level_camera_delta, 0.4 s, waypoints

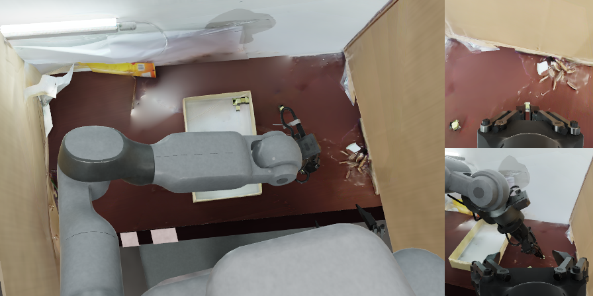R 228 1118 57, -32 51 80, 93 2 36, 89. L 225 1310 221, 45 86 24, 41 3 -91, 8. Camera 1340, 0 99 17, 100 0 0

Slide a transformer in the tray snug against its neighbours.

R500500500 L460448497491475507495
